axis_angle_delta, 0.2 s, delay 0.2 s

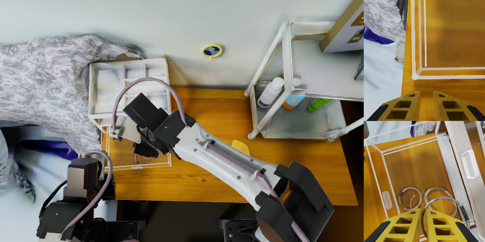R 253 111 120, 14 46 -88, 97 -23 3, 4. L 159 227 44, 43 3 -90, 6 -100 0, 12. Camera 65 -4 776, 35 0 -94, -1 -100 0

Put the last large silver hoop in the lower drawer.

right position: -0.4 -0.8 -5.1; rotation: -0.24 0.21 0.95 10.4; gripper: 0.2
left position: 0.0 0.0 0.0; gripper: 1.1
